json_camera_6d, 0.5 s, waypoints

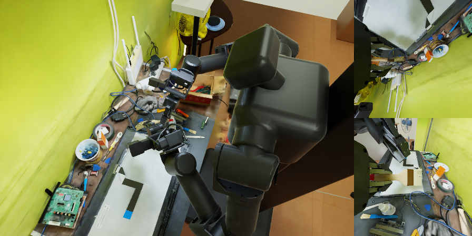R -58 13 957, -37 85 39, 24 -31 92, 22. L -125 54 905, -47 -12 87, -23 -94 -26, 48. Camera 1009, 0 -52 -85
{"right": {"position": [-0.058, 0.013, 0.957], "rotation": [-0.898, -0.430, 0.091, 0.243, -0.314, 0.918], "gripper": 0.022}, "left": {"position": [-0.125, 0.054, 0.905], "rotation": [-0.852, 0.327, -0.410, -0.235, -0.937, -0.259], "gripper": 0.048}}

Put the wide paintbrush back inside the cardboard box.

{"right": {"position": [0.014, -0.103, 0.989], "rotation": [-0.863, -0.502, -0.062, 0.146, -0.365, 0.919], "gripper": 0.000}, "left": {"position": [-0.114, 0.057, 0.883], "rotation": [-0.851, 0.326, -0.412, -0.233, -0.937, -0.262], "gripper": 0.048}}
